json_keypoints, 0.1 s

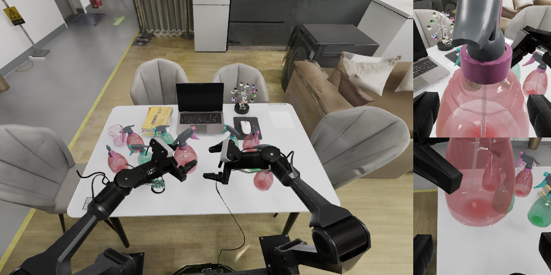R 270 -31 283, 25 88 -40, 97 -23 10, 89. L 281 59 319, 63 -71 -32, -75 -65 -3, 75. Camera -115 0 864, 66 -3 -75, -5 -100 0
{"right": {"points": [240.6, -136.8, 330.9, 217.6, -18.4, 277.7, 323.3, -43.4, 288.2]}, "left": {"points": [205.8, 144.1, 357.1, 245.4, 27.7, 317.3, 317.4, 90.2, 320.6]}}

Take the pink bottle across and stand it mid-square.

{"right": {"points": [241.5, -131.3, 334.3, 207.2, -10.2, 294.5, 315.5, -29.3, 294.8]}, "left": {"points": [204.3, 137.2, 355.3, 247.5, 28.3, 314.9, 297.1, 65.7, 314.8]}}
